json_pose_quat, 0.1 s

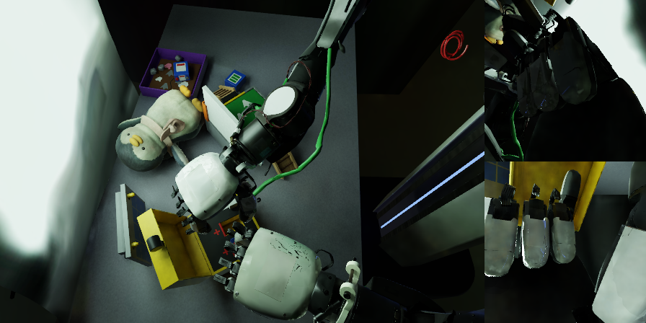R 496 216 115, -24 63 -74, -94 -33 3, 54, tips 40 112 71, 44 33 77, 24 75 5, 38 73 -10, 51 70 -25. L 437 282 189, 7 -74 -67, 93 -19 31, 35, tips 34 -99 76, 37 -39 78, 22 -73 12, 37 -72 -1, 51 -71 -14. Camera 461 380 678, 1 -46 -89, -100 -2 0
{"right": {"position": [0.496, 0.216, 0.115], "rotation": [0.199, -0.757, 0.543, 0.304], "gripper": 0.054, "thumb": [0.040, 0.112, 0.071], "index": [0.044, 0.033, 0.077], "middle": [0.024, 0.075, 0.005], "ring": [0.038, 0.073, -0.010], "little": [0.051, 0.070, -0.025]}, "left": {"position": [0.437, 0.282, 0.189], "rotation": [0.353, 0.745, 0.529, -0.202], "gripper": 0.035, "thumb": [0.034, -0.099, 0.076], "index": [0.037, -0.039, 0.078], "middle": [0.022, -0.073, 0.012], "ring": [0.037, -0.072, -0.001], "little": [0.051, -0.071, -0.014]}}

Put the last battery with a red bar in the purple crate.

{"right": {"position": [0.490, 0.221, 0.111], "rotation": [0.211, -0.762, 0.514, 0.331], "gripper": 0.061, "thumb": [0.040, 0.111, 0.071]}, "left": {"rotation": [0.352, 0.746, 0.528, -0.203], "gripper": 0.040, "thumb": [0.034, -0.099, 0.075]}}
